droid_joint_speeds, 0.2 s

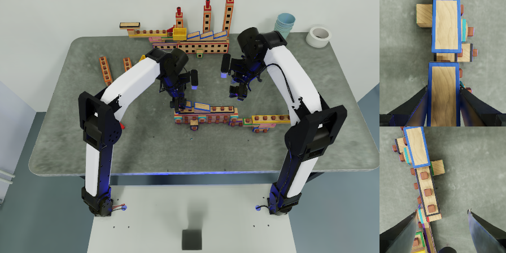R joints 18 105 107 -78 -12 -61, 368 -154 193, 14 27 -95, 98 -20 9, 53. L joints -34 121 113 -72 11 54, 358 25 118, 1 -26 -97, -100 -2 0, 31. Camera -125 -9 823, 48 1 -88, -1 -100 -1

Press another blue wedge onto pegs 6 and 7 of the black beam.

[0.00, 0.00, 0.00, 0.00, 0.00, 0.00, 0.39, -0.01, 0.00, 0.00, 0.01, 0.00, -0.01, 1.00]
